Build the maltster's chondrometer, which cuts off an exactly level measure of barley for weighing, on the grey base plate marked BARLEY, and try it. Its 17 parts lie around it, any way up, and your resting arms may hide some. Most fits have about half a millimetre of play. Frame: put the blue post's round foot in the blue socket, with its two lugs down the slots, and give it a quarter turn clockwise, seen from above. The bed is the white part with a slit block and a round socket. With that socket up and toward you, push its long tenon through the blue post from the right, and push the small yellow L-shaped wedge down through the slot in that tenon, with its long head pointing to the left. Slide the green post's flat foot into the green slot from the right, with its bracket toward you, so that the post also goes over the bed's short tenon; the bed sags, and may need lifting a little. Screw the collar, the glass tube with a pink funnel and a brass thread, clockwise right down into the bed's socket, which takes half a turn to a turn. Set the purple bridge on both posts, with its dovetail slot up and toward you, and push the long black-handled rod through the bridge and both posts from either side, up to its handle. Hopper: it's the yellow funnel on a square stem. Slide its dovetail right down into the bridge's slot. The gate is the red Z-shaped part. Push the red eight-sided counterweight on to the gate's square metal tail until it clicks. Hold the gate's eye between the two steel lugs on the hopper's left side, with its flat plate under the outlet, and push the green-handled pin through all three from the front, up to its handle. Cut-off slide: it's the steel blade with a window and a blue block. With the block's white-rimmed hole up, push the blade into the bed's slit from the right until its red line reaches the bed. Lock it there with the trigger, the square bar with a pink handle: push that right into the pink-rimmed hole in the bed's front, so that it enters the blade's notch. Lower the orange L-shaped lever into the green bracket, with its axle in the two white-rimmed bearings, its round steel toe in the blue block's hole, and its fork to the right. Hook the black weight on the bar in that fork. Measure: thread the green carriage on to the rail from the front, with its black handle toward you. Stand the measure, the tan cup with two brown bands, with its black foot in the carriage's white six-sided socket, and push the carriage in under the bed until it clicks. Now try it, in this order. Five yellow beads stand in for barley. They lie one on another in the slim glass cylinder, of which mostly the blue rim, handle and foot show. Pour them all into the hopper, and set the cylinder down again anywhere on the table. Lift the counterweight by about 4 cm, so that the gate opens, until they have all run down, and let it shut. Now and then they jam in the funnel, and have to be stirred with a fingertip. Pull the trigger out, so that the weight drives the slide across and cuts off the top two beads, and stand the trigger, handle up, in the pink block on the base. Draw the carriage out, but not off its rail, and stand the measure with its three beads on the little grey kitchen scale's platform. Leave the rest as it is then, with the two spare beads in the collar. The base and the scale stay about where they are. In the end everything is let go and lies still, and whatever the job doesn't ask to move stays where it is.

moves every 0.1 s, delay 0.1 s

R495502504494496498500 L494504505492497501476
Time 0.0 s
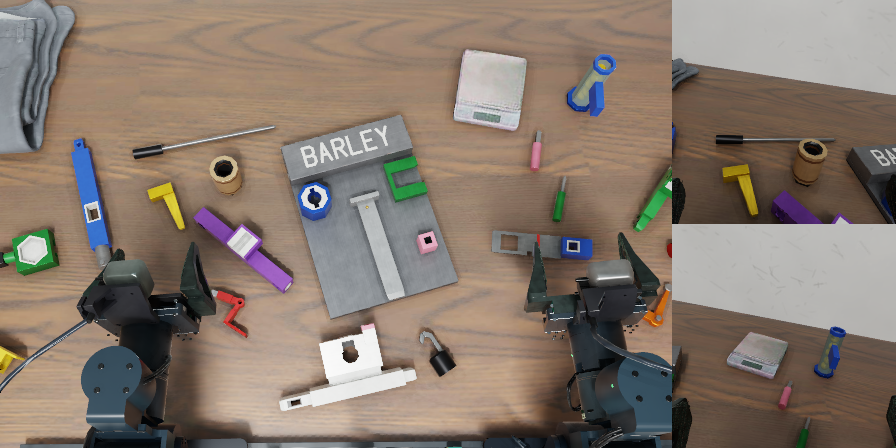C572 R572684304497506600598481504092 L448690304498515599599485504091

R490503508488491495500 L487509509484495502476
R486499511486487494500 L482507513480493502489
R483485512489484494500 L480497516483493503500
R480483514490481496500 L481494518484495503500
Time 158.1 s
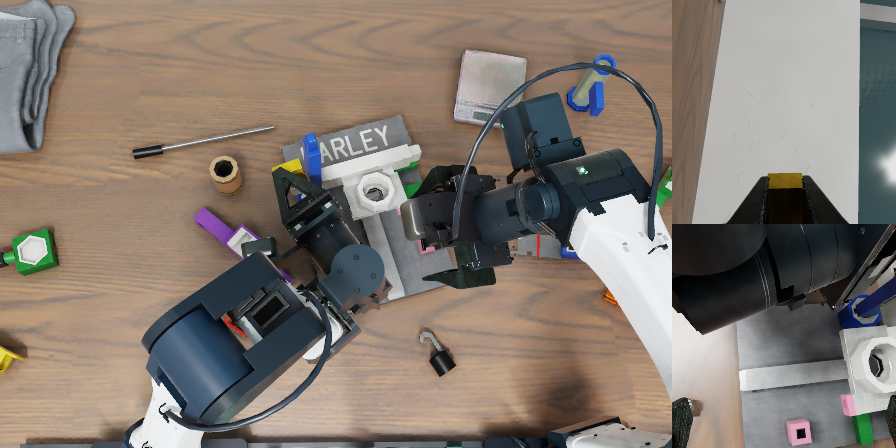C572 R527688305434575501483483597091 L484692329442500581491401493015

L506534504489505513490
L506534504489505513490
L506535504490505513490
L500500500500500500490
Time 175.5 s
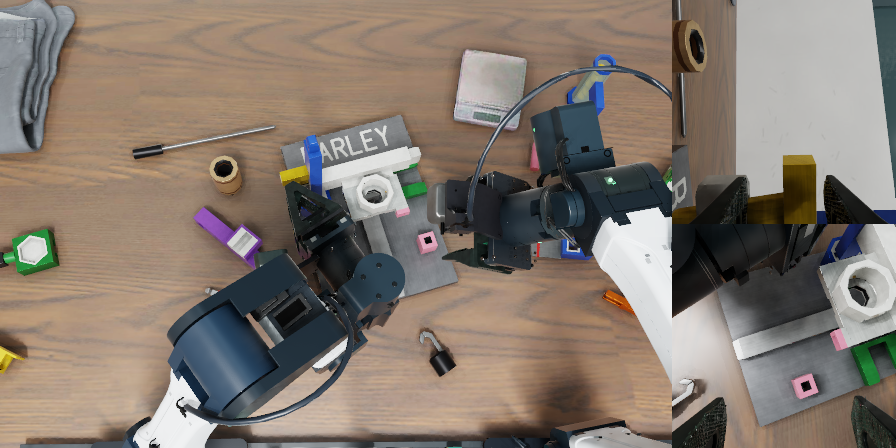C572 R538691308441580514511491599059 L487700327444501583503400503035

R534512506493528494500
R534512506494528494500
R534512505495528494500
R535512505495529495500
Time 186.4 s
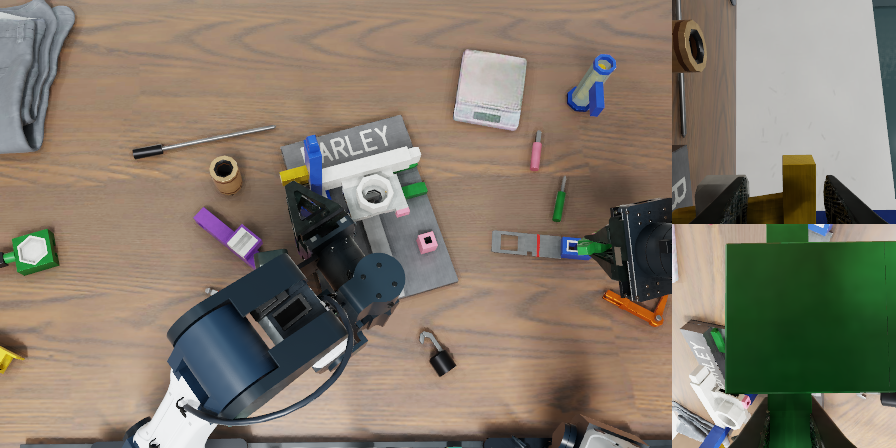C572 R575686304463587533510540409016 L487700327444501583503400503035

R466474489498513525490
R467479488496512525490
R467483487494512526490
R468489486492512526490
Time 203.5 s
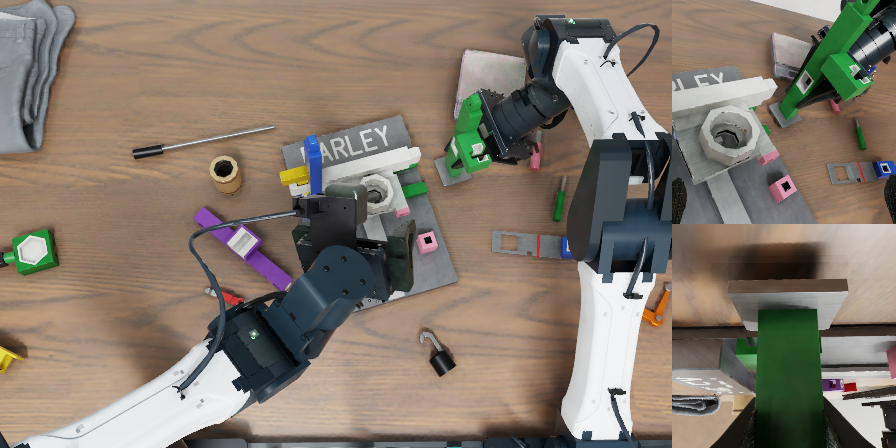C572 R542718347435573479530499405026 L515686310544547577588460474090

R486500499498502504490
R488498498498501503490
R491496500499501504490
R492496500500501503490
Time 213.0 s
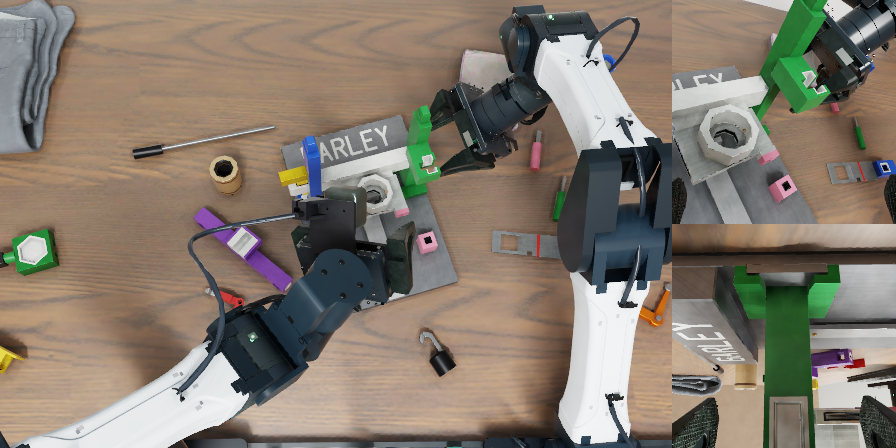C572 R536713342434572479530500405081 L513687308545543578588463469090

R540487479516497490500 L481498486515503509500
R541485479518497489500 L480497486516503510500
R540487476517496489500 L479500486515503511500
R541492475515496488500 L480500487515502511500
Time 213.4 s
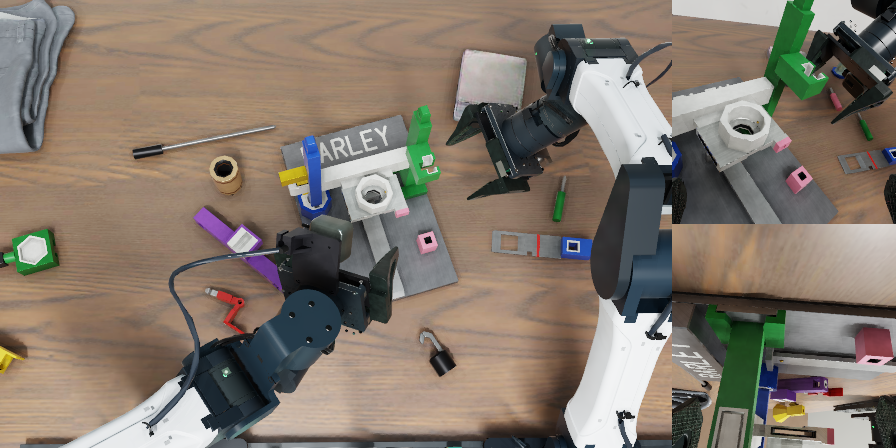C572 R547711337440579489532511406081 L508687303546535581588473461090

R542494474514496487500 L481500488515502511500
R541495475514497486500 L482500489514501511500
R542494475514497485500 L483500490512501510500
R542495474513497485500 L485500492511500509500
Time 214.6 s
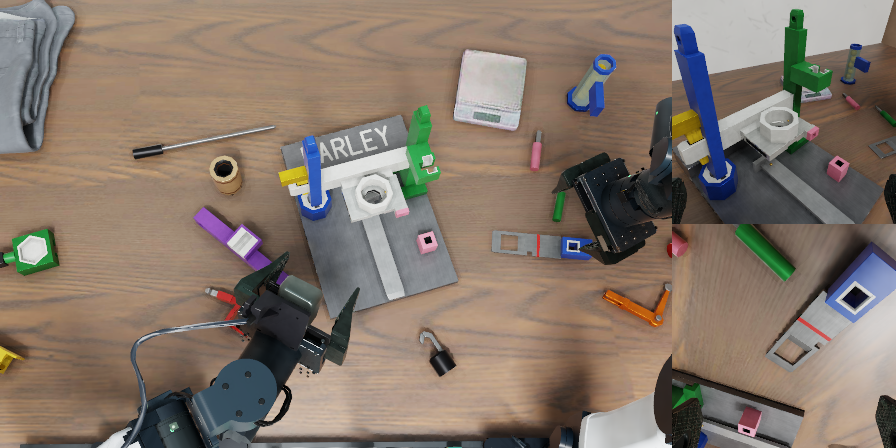C572 R582709318474595514543525413081 L498686295547519586588499453090

R540499473506501483500 L498504501500499503500
R530498479504500486500 L498504501
R530499478503500486500 L498503501
R533500476502500484500 L498503501
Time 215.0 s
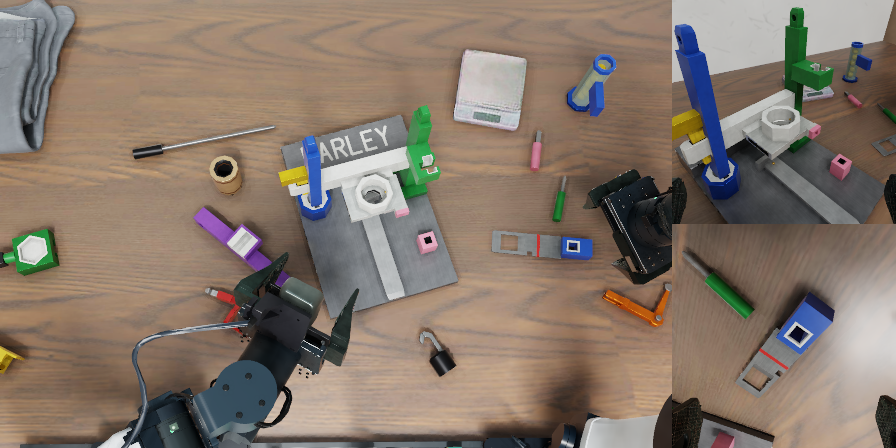C572 R591708314485597519545523414081 L498686295546520586588500453090

R540499471502502482500 L499502501
R530498478502501485500 L499502501
R530499477501501485500
R533500475500501484500
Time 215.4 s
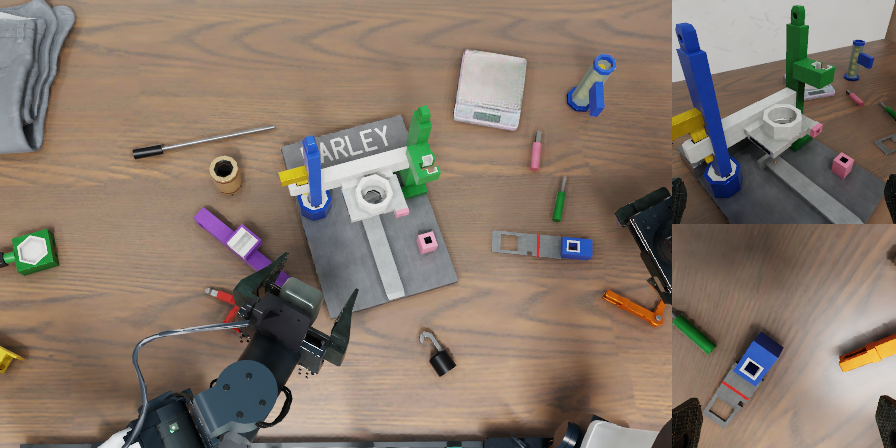C572 R601708308499598521546519413081 L498686295546520587588500453090

R539500471499503482500
R540499470498503481500
R538499470497503482500
R531499473496502485500
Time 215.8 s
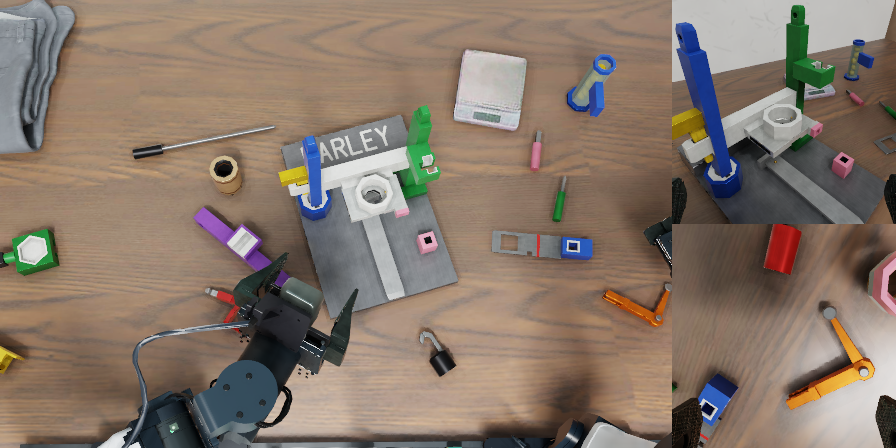C572 R614708301516596521544512411081 L498686295546520587588500453090

R526500476496502487500
R522500479497502488500
R519500480497502490500
R512500483497502492500
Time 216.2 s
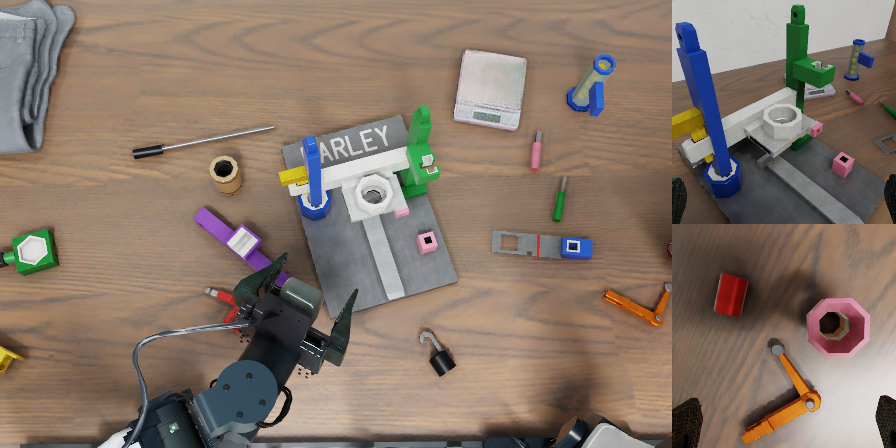C572 R622708296527595518543505410081 L498686295546520587588500453090

R510502487498501493500
R509504489499501494500
R509504488499502495500
R505504489498502496500
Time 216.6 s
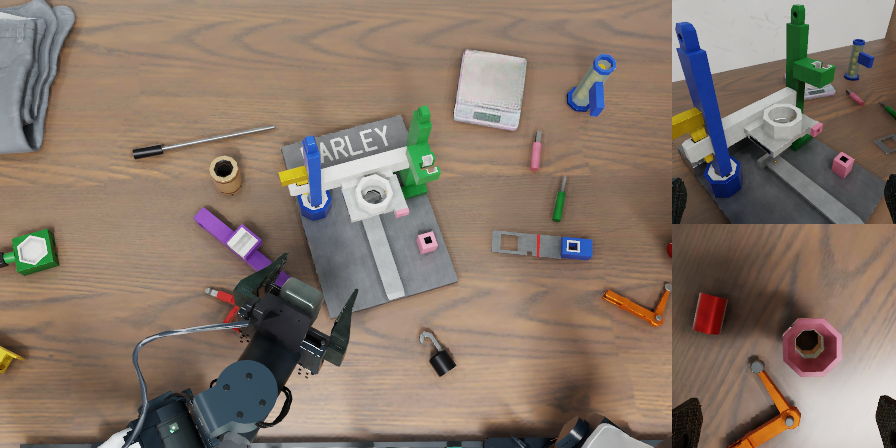C572 R625708295531594517543502410081 L498686295546520587588500453090

R504506491499501497500
R503509492499501497500
R503512492
R501511491
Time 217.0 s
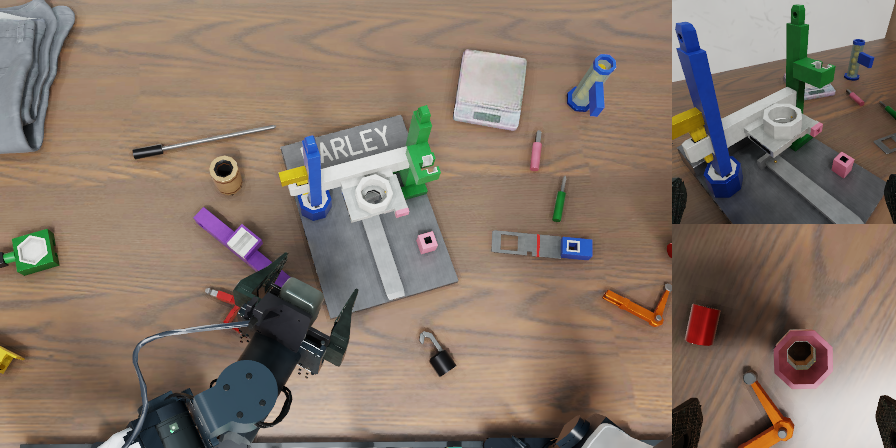C572 R627709295533593517543501410081 L498686295546520587588500453090

R500509491
R499507491
R499507492
R499507492
R499507492
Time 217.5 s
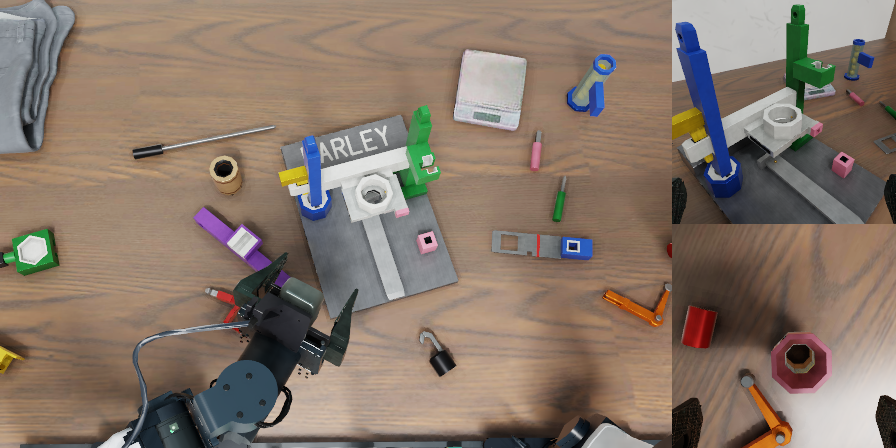C572 R627710294533593516543500410081 L498686295546520587588500453090

R499505494
R500501496
hold
hold
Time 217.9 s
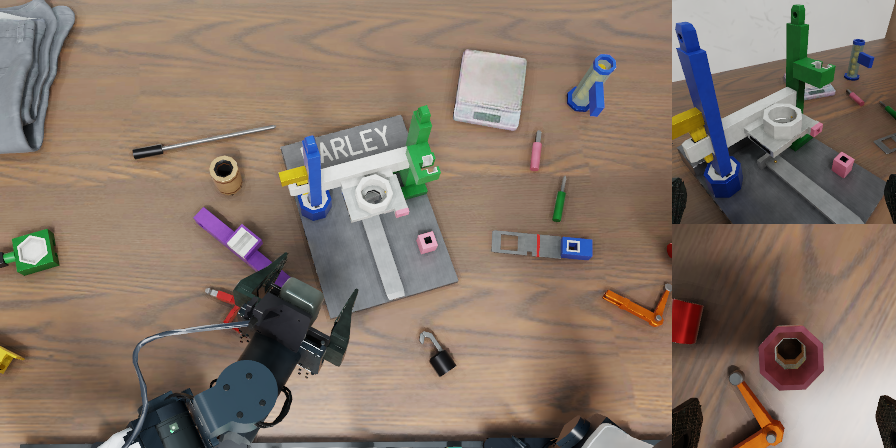C572 R627712292534593514542499409081 L498686295546520587588500453090

R500498500
R500498501
R500498501
R500498501
hold
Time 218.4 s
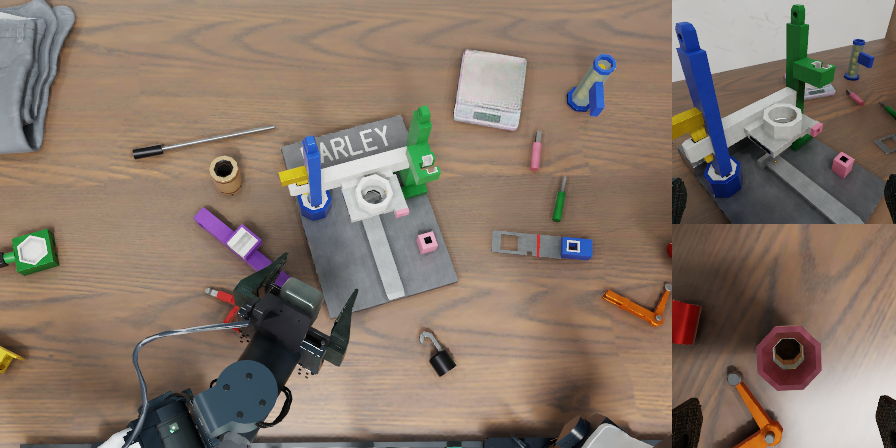C572 R627711293534593515542499409081 L498686295546520587588500453090

hold
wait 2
R503508502
R506516503
R507523502
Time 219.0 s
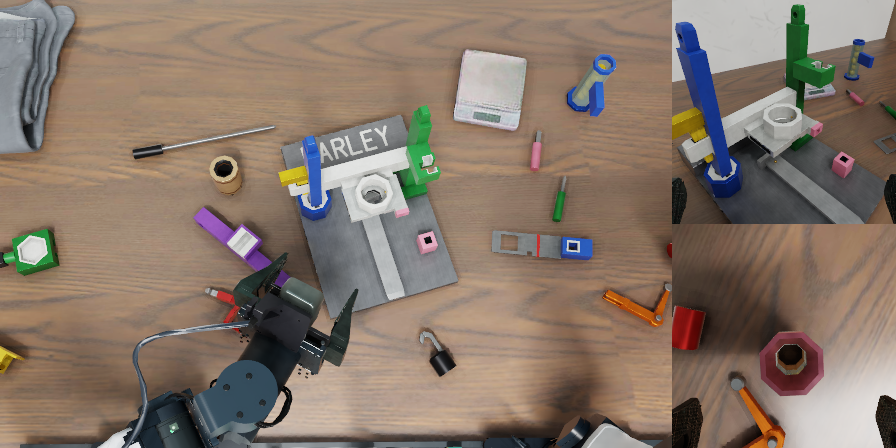C572 R629711294537591518542501409081 L498686295546520587588500453090

R504528499497500503500
R501523498496499503500
R500519498497499503500
R502517499497499503500
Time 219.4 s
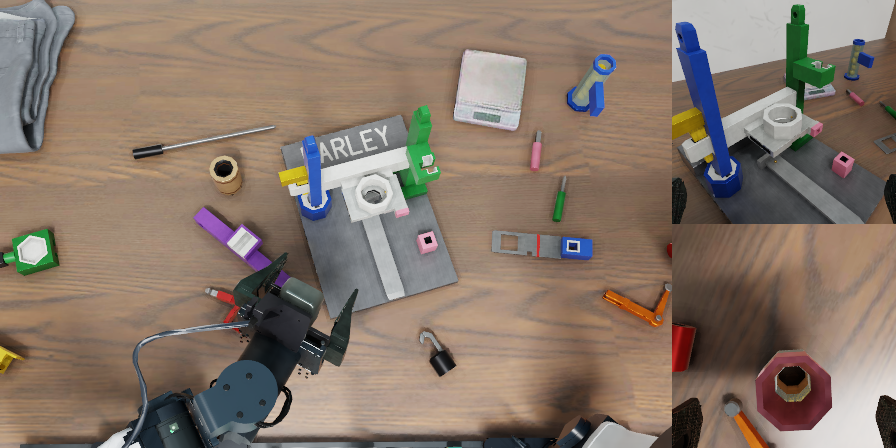C572 R630717295537592517541500409081 L498686295546520587588500453090

R501517499497499503500
R501517499497499503500
R501516499498499502500
R500515498498499503500
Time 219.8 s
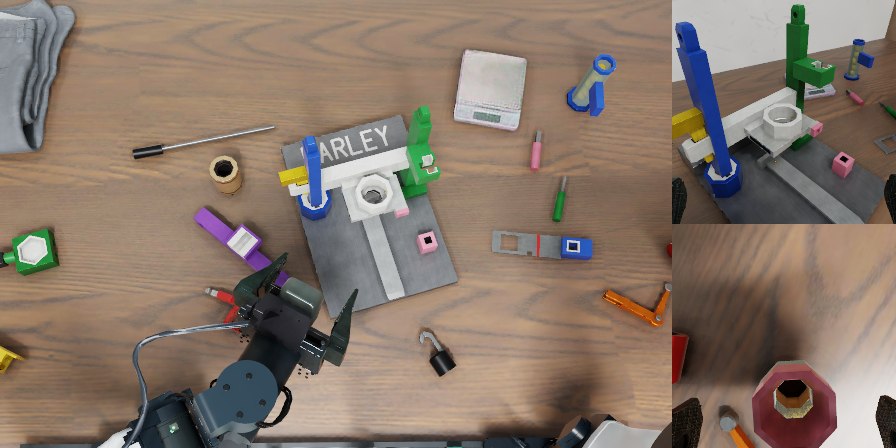C572 R632720295537591517541500409081 L498686295546520587588500453090

R499515497497499503500
R499514499498498503500
R498512499498498503500
R497510498498498503500
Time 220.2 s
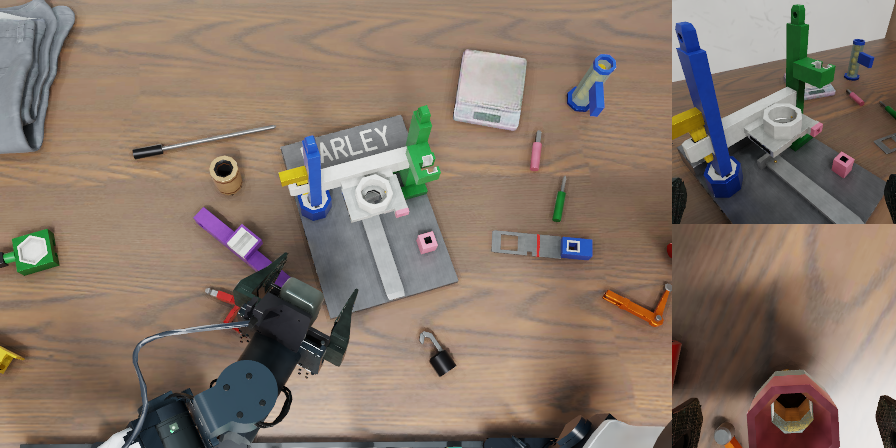C572 R632722295537592516541500409081 L498686295546520587588500453090

R497509498498499503500
R497509498498499503500
R497509499498499503500
R497507499499499503500
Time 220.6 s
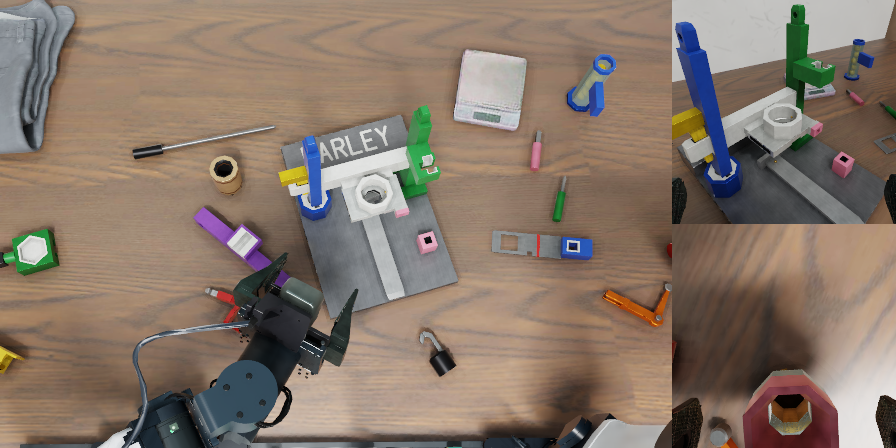C572 R632723295536592515542499409081 L498686295546520587588500453090

R498504500
R499502500
hold
hold
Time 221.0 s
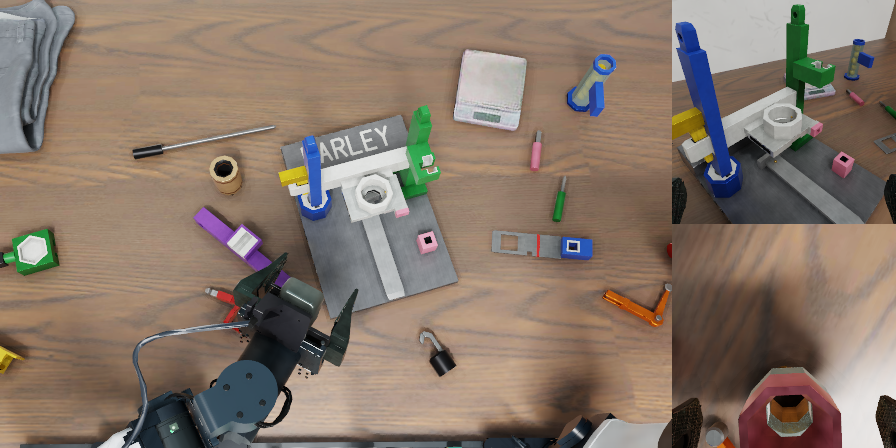C572 R632724295534593515542500409081 L498686295546520587588500453090

hold
hold
R500500500500500500460
R500500500500500500460
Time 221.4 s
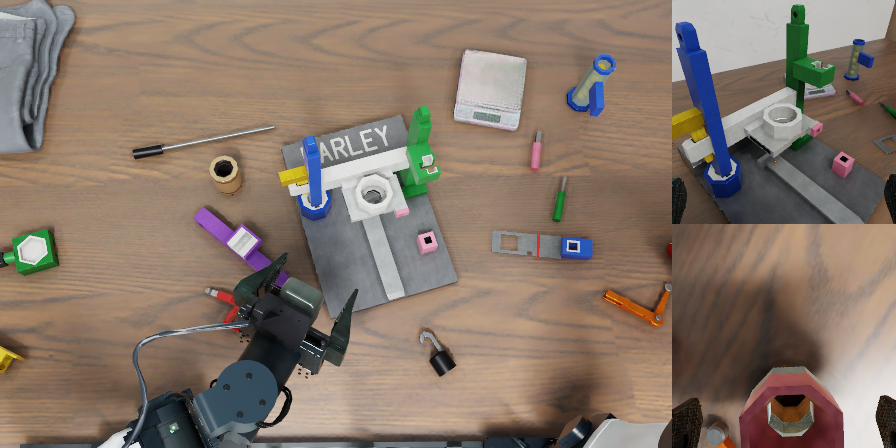C572 R632724295534593515542500409061 L498686295546520587588500453090

R500500500500500500460
R500500500500500500460
R500500500500500499461
R500500500500500500461
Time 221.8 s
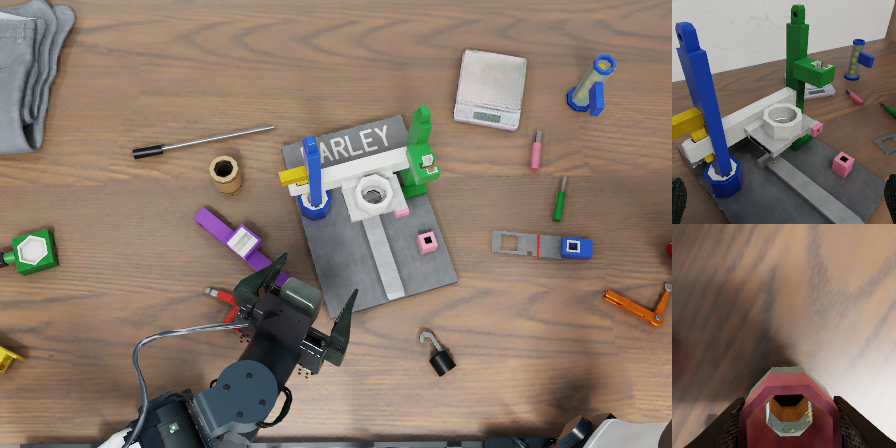C572 R632724295534593515542500409040 L498686295546520587588500453090

R500500500500500500461
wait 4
R495486503500499500490
R490472506500497499490
R492470507
R490463518505495495490
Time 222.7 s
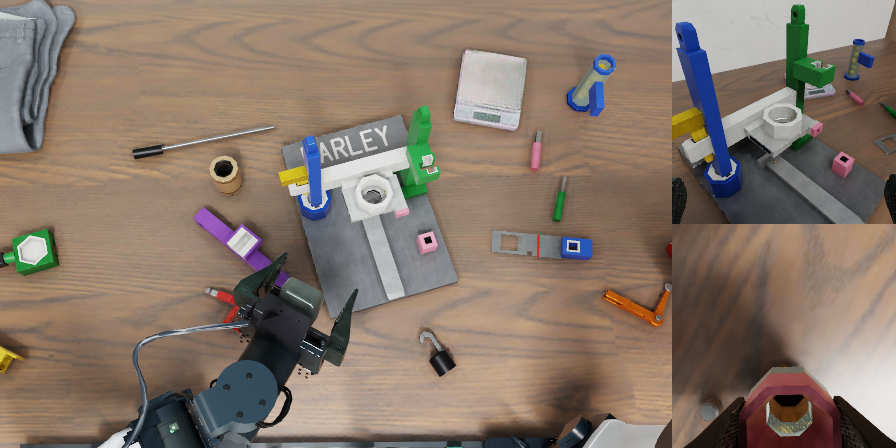C572 R627723292529595511544497410040 L498686295546520587588500453090

R487458525507493494490
R483457525507493494490
R481458526507493494490
R476461524507492494490
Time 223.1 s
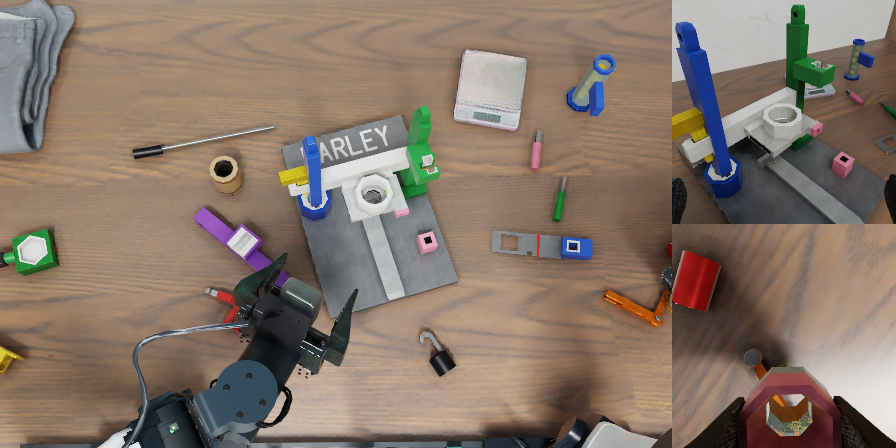C572 R619716296528595515554498416040 L498686295546520587588500453090

R472463524507491495490
R482467519508494495490
R482467518508494495490
R476467517507492496490
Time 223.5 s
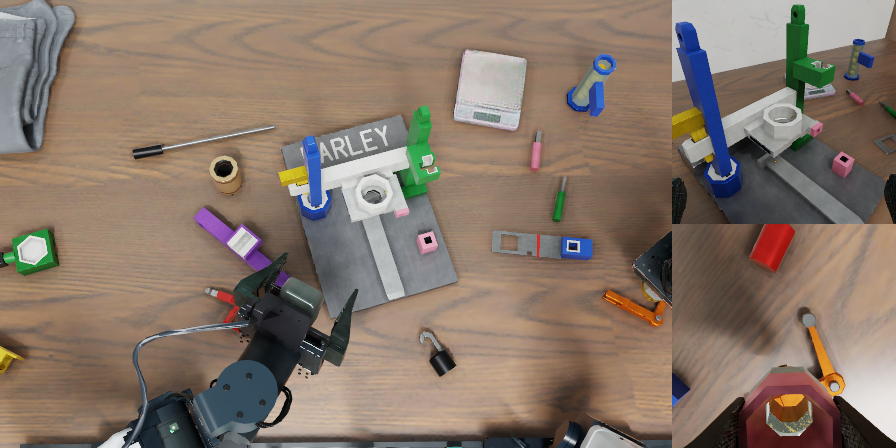C572 R609711299526594520563499423040 L498686295546520587588500453090

R468465519507490496490
R478467519508493496490
R478467518508493496490
R474467516507492496490
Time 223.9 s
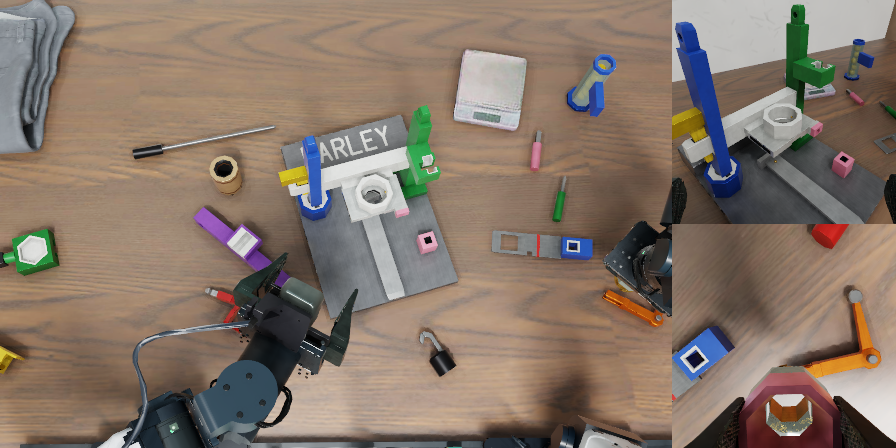C572 R598707302523594523573499432040 L498686295546520587588500453090

R466466516508489497490
R477469515509493497490
R476469514509493498490
R471469514507491498490
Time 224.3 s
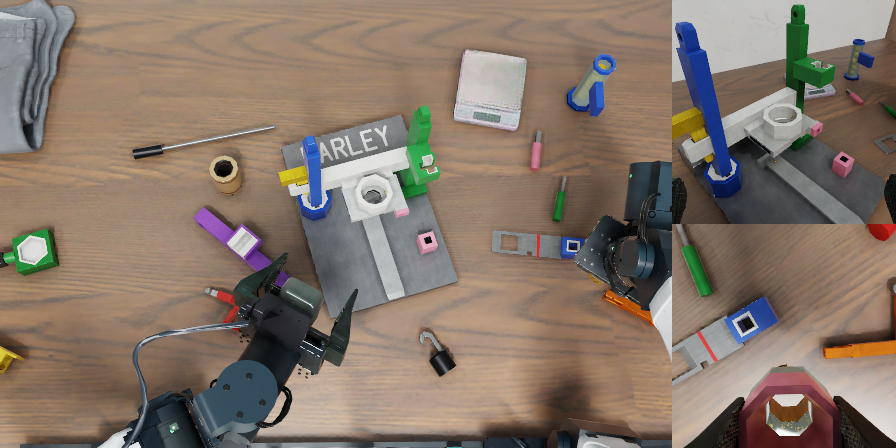C572 R587704303520594527582499443040 L498686295546520587588500453090

R464466515508488498490
R475469514508493499490
R475470512508493499490
R470470512508492499490
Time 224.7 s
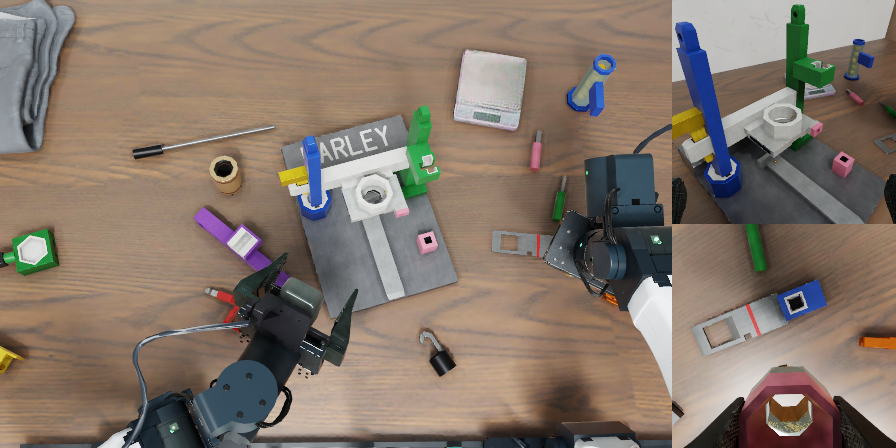C572 R575700305515594530590499457040 L498686295546520587588500453090

R461469513508489500490
R472472512508493500490
R473474511506494500490
R468476511505492500490
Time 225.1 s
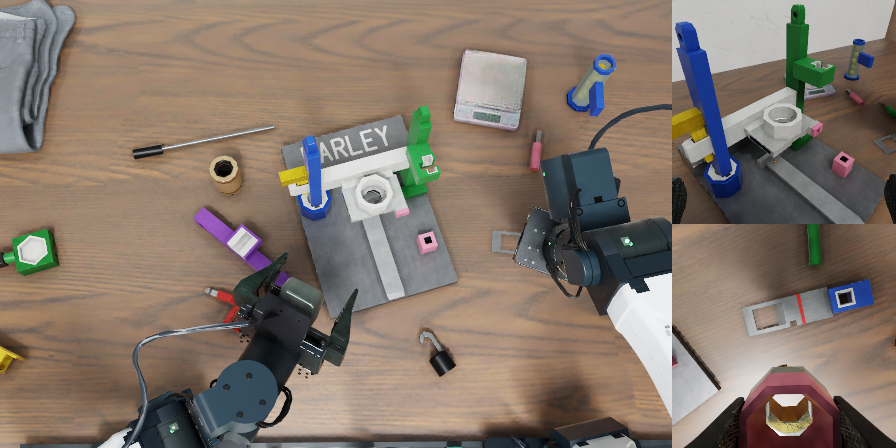C572 R564695306511594534595500469040 L498686295546520587588500453090

R460474513505490500490
R470477511506493500490
R470477511506495500490
R467477511505494500490
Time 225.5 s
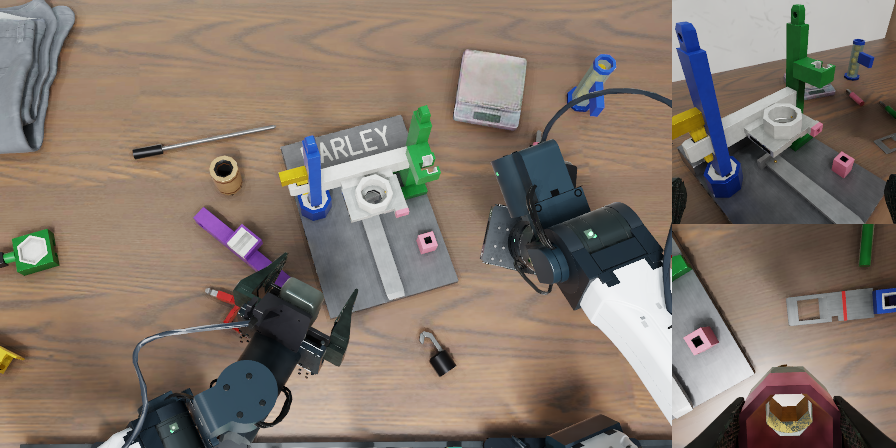C572 R555693307507593535598500480040 L498686295546520587588500453090

R459475513505493501490
R470478511505495501490
R469478512505497501490
R465478513505497501490
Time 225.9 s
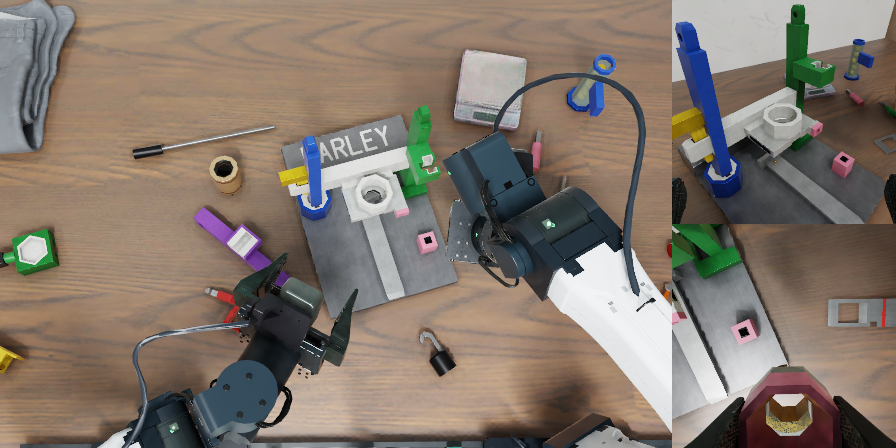C572 R544691309504594535599500489040 L498686295546520587588500453090

R457477515505496501490
R469480512505498501490
R470481515505499501490
R467480518505500501490
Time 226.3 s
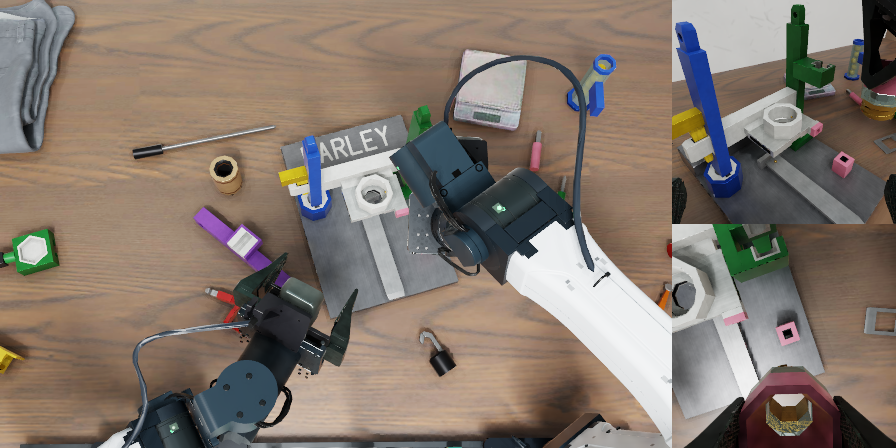C572 R532689311502594535600500496040 L498686295546520587588500453090

R460480521505500501490
R461483525504503501490
R466484528504505501490
R474485526505506501490
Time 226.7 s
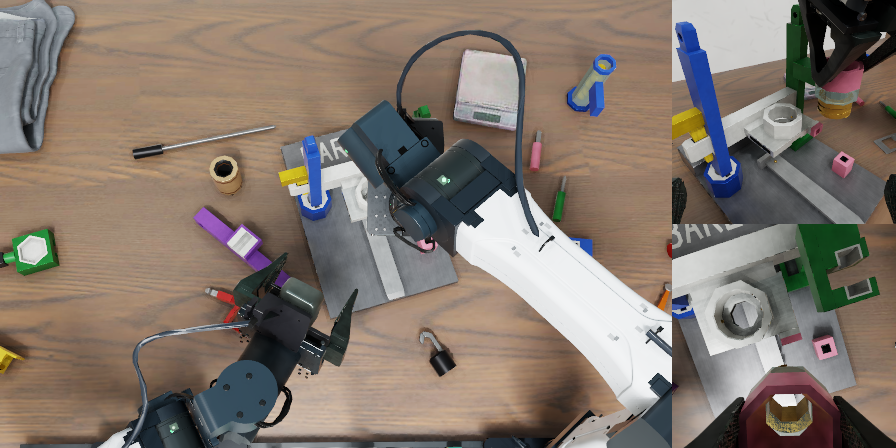C572 R519688319502594534600499497040 L498686295546520587588500453090

R482488524505507501490
R488489522505507501490
R491490521505507501490
R495493517505506501490
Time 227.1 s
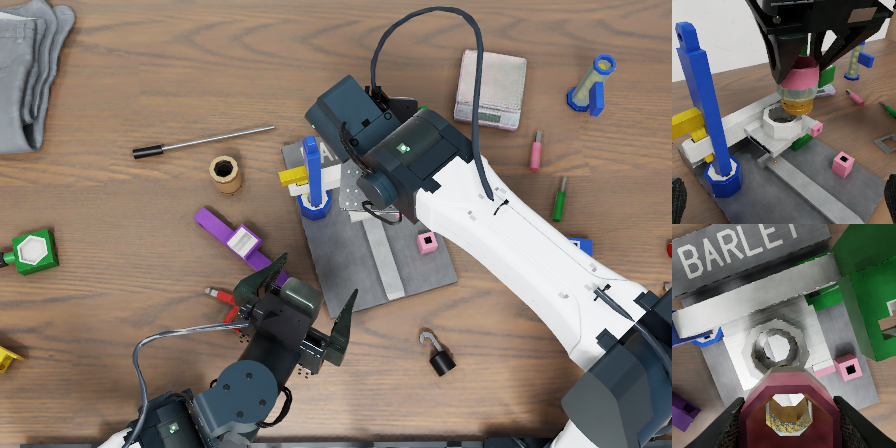C572 R515690324504594534600499493040 L498686295546520587588500453090

R497494513505505501490
R497494511505504501490
R497493511505504501490
R498495509505503501490
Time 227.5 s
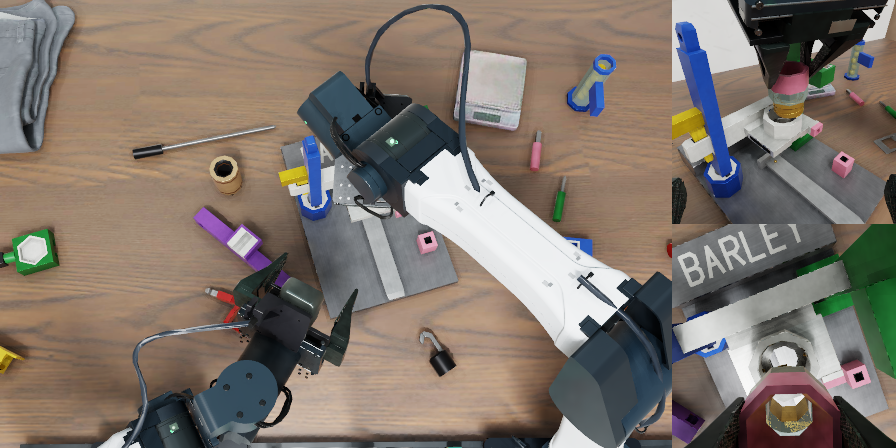C572 R514691325504594533600498492040 L498686295546520587588500453090

R499496509505503501490
R500499507504503500490
R503500504503503499490
R503500504503503499490
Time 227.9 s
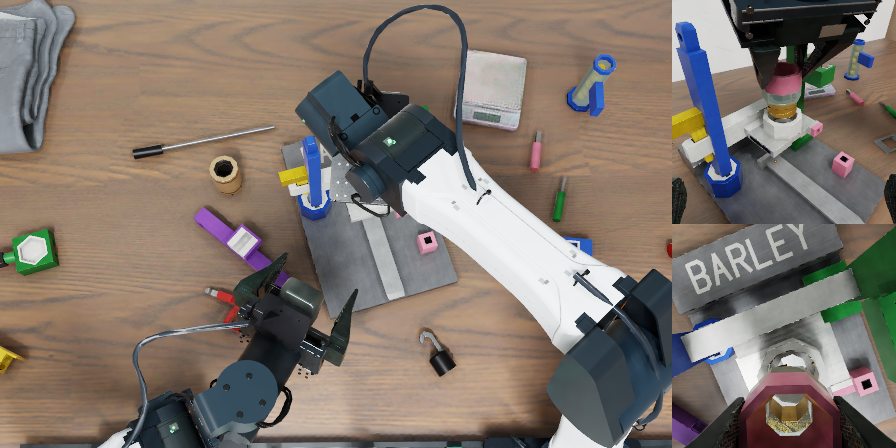C572 R513692326503594535600500492040 L498686295546520587588500453090

R503498504503503499490
R502496504503503499490
R502496504503503499490
R502496504503503499490
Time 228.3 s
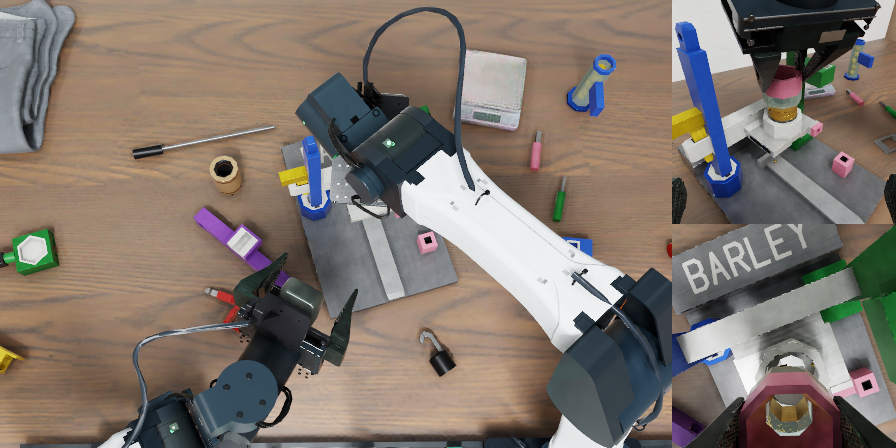C572 R513692327504593536600500491040 L498686295546520587588500453090

R502496503502502500490
R501497502
R500497502
R500497502
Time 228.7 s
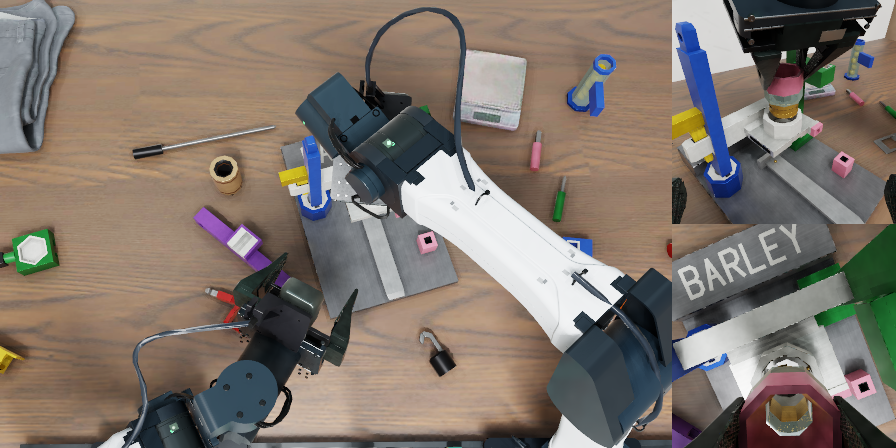C572 R514692327505593537599499490040 L498686295546520587588500453090

R499497501
R499497501
R499497501
R499497501
R499497501
R499498501
R499498501
R499497501
R499500501
R500502502
R500504502
R502507500499501500490
R502507498
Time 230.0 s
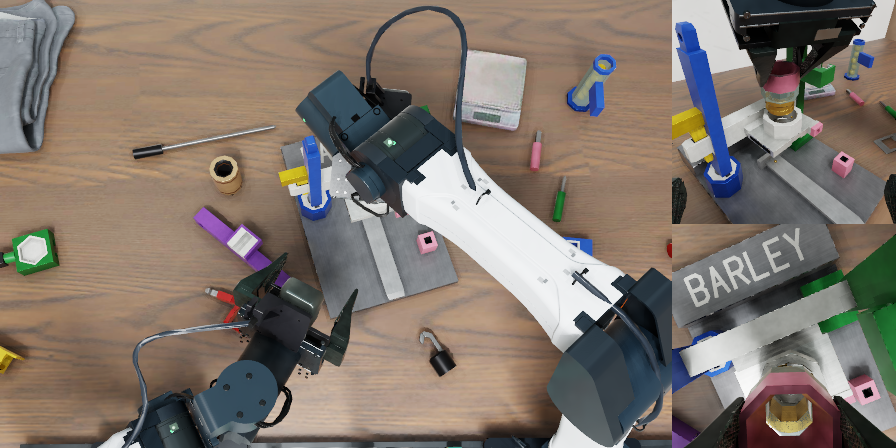C572 R513692328503592538599501489040 L498686295546520587588500453090

R503507497
R503507497
R503507497
R502507496
R502507496
R502507496
R502507496
R501506497
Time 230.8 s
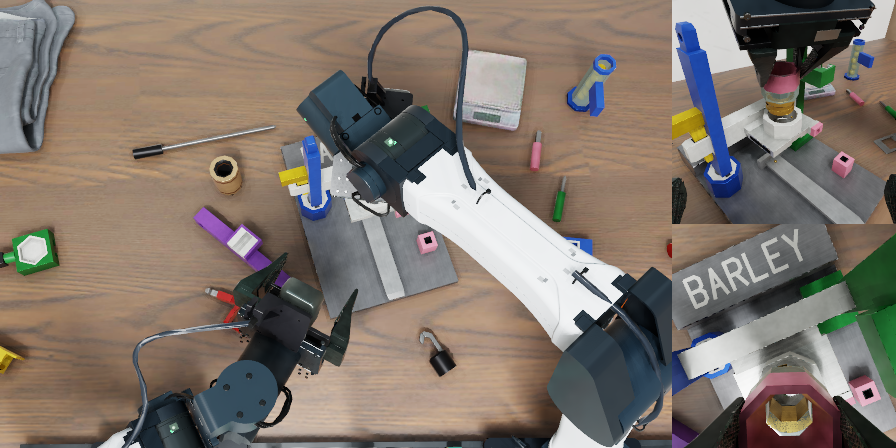C572 R514693328504593537599500488040 L498686295546520587588500453090

R500504498
R500502499
hold
hold
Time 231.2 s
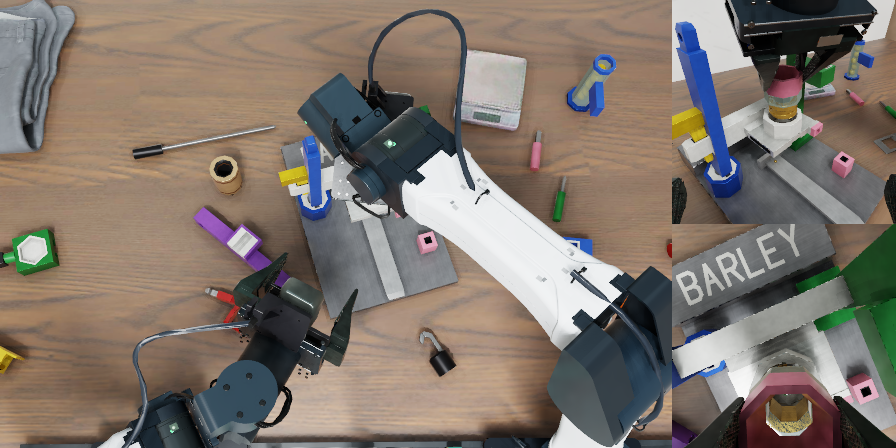C572 R514693328504593537599500488040 L498686295546520587588500453090

hold
R498503498
R497504497
R497505497
R498505498
R499504499
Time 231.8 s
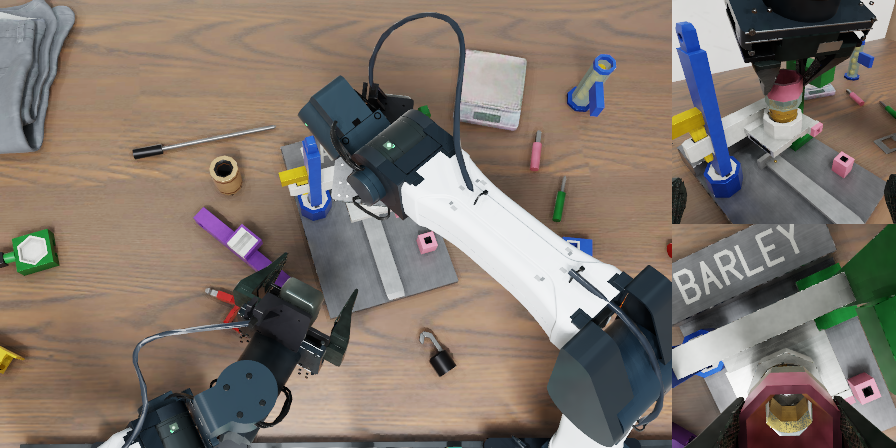C572 R514695328504593537599500488040 L498686295546520587588500453090

R499502498
hold
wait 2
R499502499
R500504500
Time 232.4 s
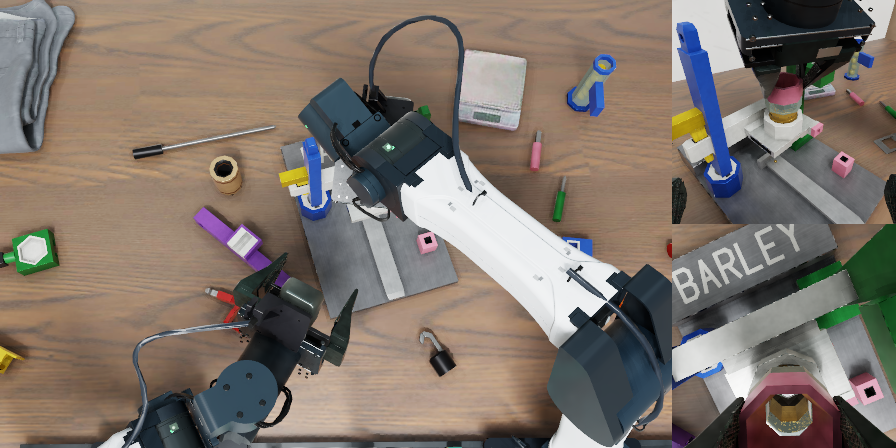C572 R514696327504593537599500487040 L498686295546520587588500453090

R500506500
R500506500
R500504500501499499521
R500502500501499499521
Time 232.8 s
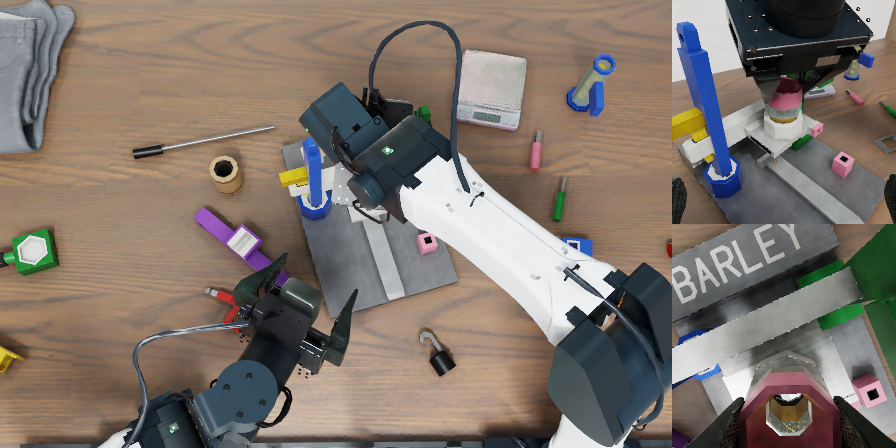C572 R514697327504593537599500487041 L498686295546520587588500453090

R500500500500499499518
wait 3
R501499500498498499500
R502500500495496499500
R500499501493494499500
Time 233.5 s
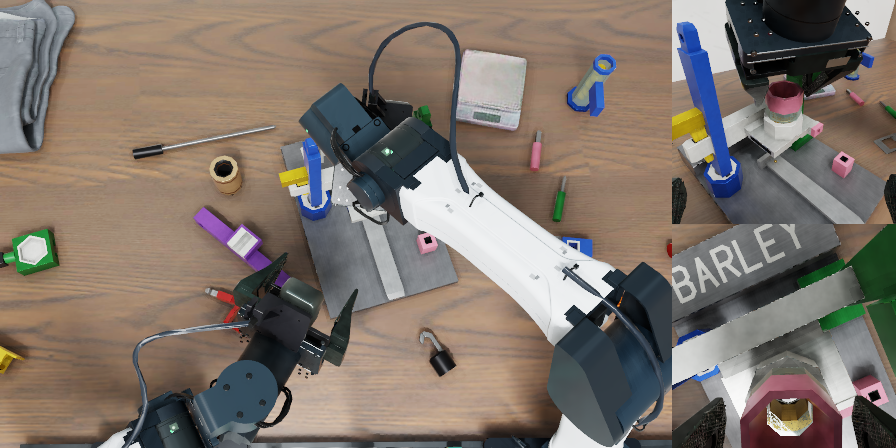C572 R515698327506594535599498489059 L498686295546520587588500453090

R496497503492493501500
R495496505492493503500
R496496505492493504500
R495496504492493504500
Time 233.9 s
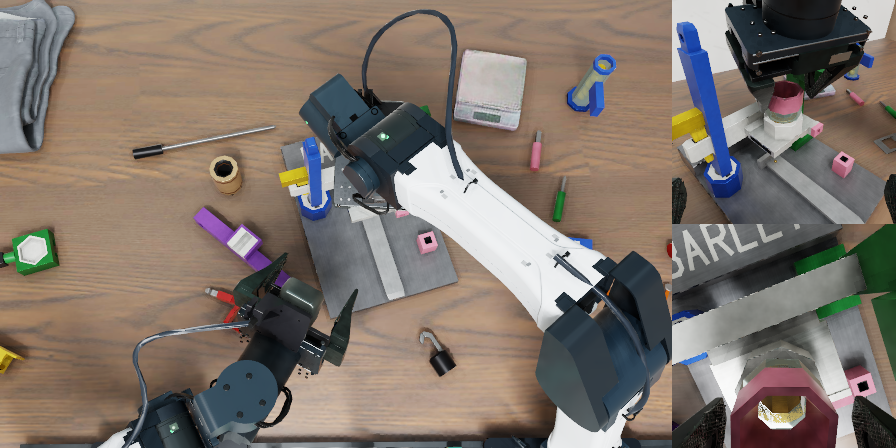C572 R515699326505596527600496495059 L498686295546520587588500453090

R495496503491492503500
R494496503491492503500
R494497503491492504500
R494497503492493504500
